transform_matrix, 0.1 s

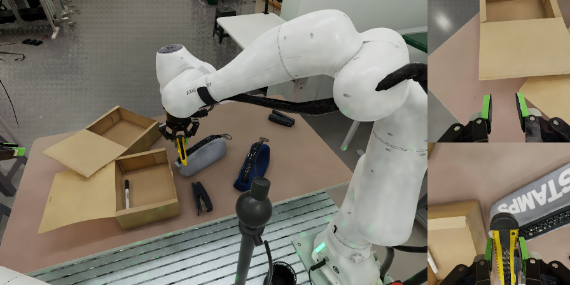R 428 13 129, 0 1 -100, -8 -100 -1, 31. L 462 505 208, 49 -51 -70, -72 -69 0, 31. Camera -216 87 741, 69 -21 -69, -29 -96 0
right matrix: 0.997 -0.078 0.004 0.428 -0.078 -0.997 0.007 0.013 0.004 -0.007 -1.000 0.129; gripper: 0.031
left matrix: 0.490 -0.721 0.491 0.462 -0.507 -0.693 -0.512 0.505 0.709 0.001 -0.705 0.208; gripper: 0.031

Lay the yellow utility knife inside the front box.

right matrix: 0.999 -0.052 0.001 0.407 -0.052 -0.999 -0.003 0.076 0.001 0.002 -1.000 0.129; gripper: 0.000
left matrix: 0.490 -0.720 0.490 0.462 -0.508 -0.694 -0.511 0.505 0.708 0.001 -0.706 0.208; gripper: 0.030
